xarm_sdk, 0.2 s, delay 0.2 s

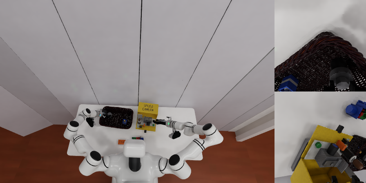R 375 -163 193, 39 61 -69, -42 79 45, 34. L 463 273 83, 36 -37 -86, 72 69 0, 38. Camera -96 -8 1435, 52 1 -85, 4 -100 1
right.set_servo_cartesian([375.1, -163.3, 193.0, 146.9, 34.2, -172.1])
right.set_gripper_position(467)
left.set_servo_cartesian([463.4, 272.7, 83.2, 179.9, 31.1, 133.7])
left.set_gripper_position(517)

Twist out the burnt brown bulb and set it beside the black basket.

right.set_servo_cartesian([378.5, -105.0, 193.1, 161.5, 30.2, -164.1])
right.set_gripper_position(481)
left.set_servo_cartesian([463.3, 271.6, 109.9, 180.0, 31.1, 133.7])
left.set_gripper_position(515)
